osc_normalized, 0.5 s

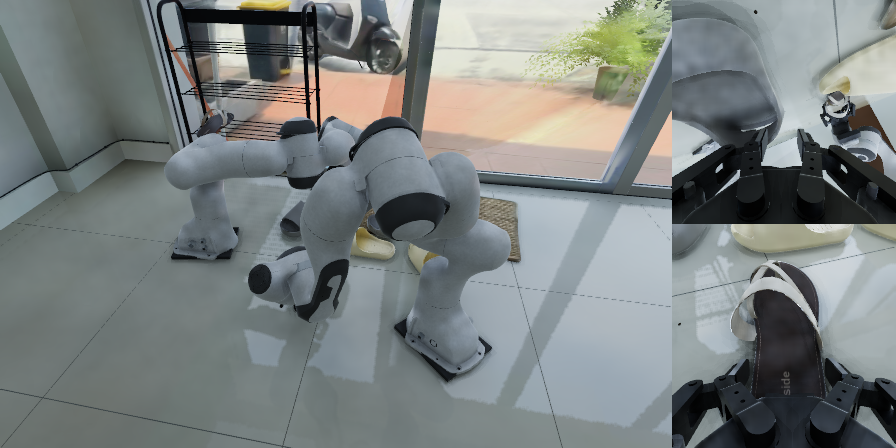R -67 -42 16, 64 -1 -77, -1 -100 1, 84. L 324 151 90, -91 0 -42, -16 -92 36, 36. Camera -754 -495 894, 71 38 -59, 48 -88 0

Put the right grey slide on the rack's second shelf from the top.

[0.000, 0.000, 0.000, 0.000, 0.000, 0.000, -1.00, -0.081, 0.000, -0.060, -0.002, 0.002, 0.003, 0.16]
